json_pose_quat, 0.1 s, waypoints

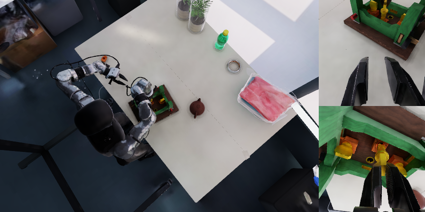R 279 33 87, 6 -16 -99, 96 27 1, 7. L 221 197 102, 44 -76 -49, -87 -50 0, 23. Camera 107 -282 1257, 15 21 -97, 79 -61 -1
{"right": {"position": [0.279, 0.033, 0.087], "rotation": [0.072, 0.601, 0.795, -0.048], "gripper": 0.007}, "left": {"position": [0.221, 0.197, 0.102], "rotation": [0.253, 0.746, -0.432, 0.440], "gripper": 0.023}}

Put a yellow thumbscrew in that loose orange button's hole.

{"right": {"position": [0.279, 0.031, 0.083], "rotation": [0.072, 0.599, 0.796, -0.050], "gripper": 0.000}, "left": {"position": [0.220, 0.197, 0.102], "rotation": [0.251, 0.748, -0.432, 0.437]}}
